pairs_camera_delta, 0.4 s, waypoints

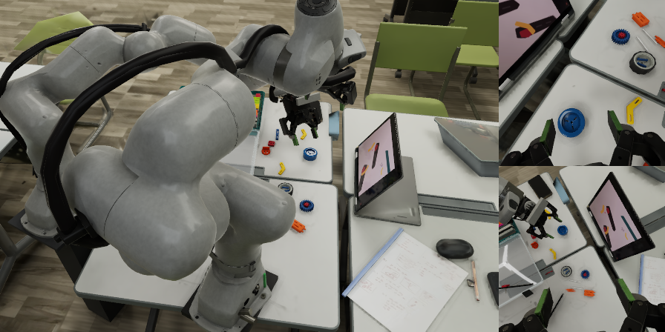R 189 -160 994, 21 35 91, 88 34 -34, 87. L 196 -87 1375, 31 95 9, -88 32 -35, 76. Camera 962, 0 -72 -69

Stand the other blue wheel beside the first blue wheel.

L: position x=+16 y=+0 z=+13 rotation rx=+0.4 ry=-2.4 rz=-2.1 grip=-1
